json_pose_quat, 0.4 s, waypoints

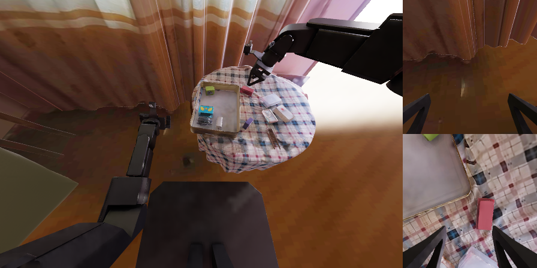R 691 -204 95, 15 25 -96, 87 -49 0, 58. L 616 265 -82, 86 8 -51, 1 -99 -14, 99. Base. Camera 219 28 418, 50 0 -87, 0 -100 0
{"right": {"position": [0.691, -0.204, 0.095], "rotation": [0.073, -0.854, -0.498, -0.130], "gripper": 0.058}, "left": {"position": [0.616, 0.265, -0.082], "rotation": [0.064, -0.868, 0.028, -0.492], "gripper": 0.099}, "base": [0.000, 0.000, 0.000]}

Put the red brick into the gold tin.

{"right": {"position": [0.707, -0.216, 0.081], "rotation": [0.073, -0.863, -0.480, -0.138]}, "left": {"rotation": [0.064, -0.868, 0.028, -0.491]}}
